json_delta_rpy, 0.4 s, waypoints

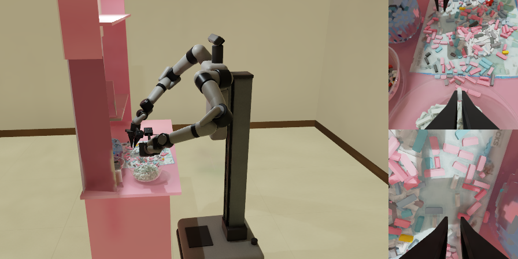R 499 -103 62, 18 14 -97, 95 24 21, 14. L 422 135 118, 14 -81 -57, -99 -12 -6, 5. Base. Camera 439 1813 850, -15 -93 -34, -99 16 0

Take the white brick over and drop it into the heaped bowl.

{"right": {"position": {"x": 9.2, "y": -2.1, "z": -12.4}, "rotation": {"roll": -4.4, "pitch": -1.3, "yaw": 1.0}, "grip": 0.14}, "left": {"position": {"x": -4.5, "y": 23.3, "z": -8.4}, "rotation": {"roll": 2.8, "pitch": 0.3, "yaw": 1.6}, "grip": 0.00}}
